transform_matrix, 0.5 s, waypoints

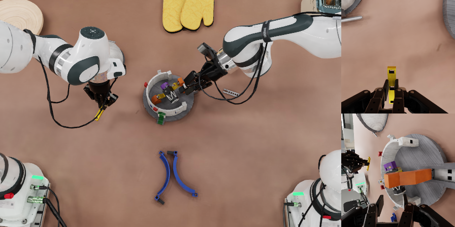R 362 -49 107, -35 73 -59, 22 -54 -81, 42. L 296 265 75, -23 9 -97, -35 -94 0, 16. Camera -143 -27 1090, 38 3 -92, 6 -100 0
right matrix: 0.909 0.223 -0.351 0.362 0.415 -0.544 0.729 -0.049 -0.028 -0.809 -0.587 0.107; gripper: 0.042
left matrix: 0.907 -0.349 -0.235 0.296 -0.338 -0.937 0.089 0.265 -0.251 -0.001 -0.968 0.075; gripper: 0.016

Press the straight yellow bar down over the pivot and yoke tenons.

right matrix: 0.910 0.232 -0.343 0.362 0.413 -0.575 0.706 -0.062 -0.033 -0.785 -0.619 0.113; gripper: 0.043
left matrix: 0.898 -0.383 -0.215 0.300 -0.377 -0.923 0.073 0.255 -0.227 0.016 -0.974 0.080; gripper: 0.000
